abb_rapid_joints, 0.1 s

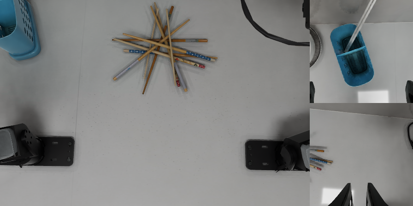R joints 20 72 90 -84 8 12, 242 -245 280, 43 2 -90, 11 -99 3, 18. L joints 12 78 98 -84 6 12, 278 352 294, 45 -2 -89, -2 -100 1, 98. Camera -2 6 712, 18 1 -98, 2 -100 -1
T_ROB_R: MoveAbsJ [20.3,71.7,90.2,-84.1,7.7,11.9], vmax, fine, tool0;
T_ROB_R: g_MoveTo 17.8;
T_ROB_L: MoveAbsJ [12.4,77.9,97.9,-84.0,6.4,12.0], vmax, fine, tool0;
T_ROB_L: g_MoveTo 98.2;

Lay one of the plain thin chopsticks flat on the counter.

T_ROB_R: MoveAbsJ [30.5,72.5,86.1,-82.0,13.0,24.3], vmax, fine, tool0;
T_ROB_R: g_MoveTo 17.6;
